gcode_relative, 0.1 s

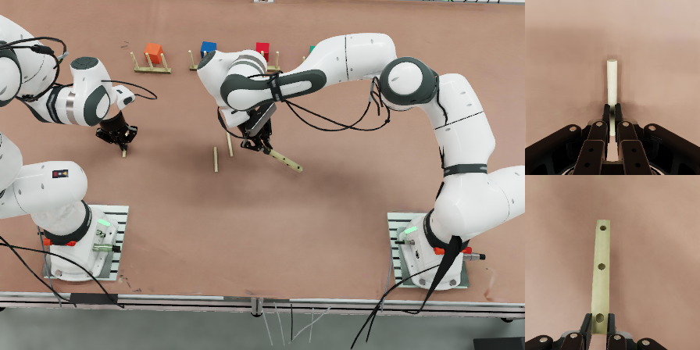R 265 -22 65, -32 -49 -81, -84 55 0, 17. L 288 454 16, -18 -2 -98, 7 -100 0, 7. Camera -315 0 1169, 40 -1 -91, 2 -100 2

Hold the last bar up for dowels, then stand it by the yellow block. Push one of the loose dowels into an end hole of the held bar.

T1 G91 G1 X5.5 Y-3.0 Z7.3 A0.0 B-0.1 C-3.5 S0.0
T2 G91 G1 X0.0 Y0.0 Z0.0 A0.0 B0.0 C0.0 S0.4
